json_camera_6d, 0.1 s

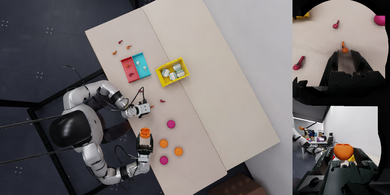R -6 182 852, 4 -98 -18, 100 5 -4, 49. L 14 64 1065, 68 -10 72, 22 97 -8, 31. Camera 1077, 0 -8 -100
{"right": {"position": [-0.006, 0.182, 0.852], "rotation": [-0.051, 0.176, -0.983, 0.998, 0.048, -0.044], "gripper": 0.049}, "left": {"position": [0.014, 0.064, 1.065], "rotation": [0.694, -0.215, -0.687, 0.221, 0.972, -0.080], "gripper": 0.031}}

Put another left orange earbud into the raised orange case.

{"right": {"position": [-0.006, 0.181, 0.852], "rotation": [-0.051, 0.176, -0.983, 0.998, 0.047, -0.043], "gripper": 0.006}, "left": {"position": [0.014, 0.065, 1.069], "rotation": [0.695, -0.209, -0.688, 0.220, 0.973, -0.074], "gripper": 0.030}}
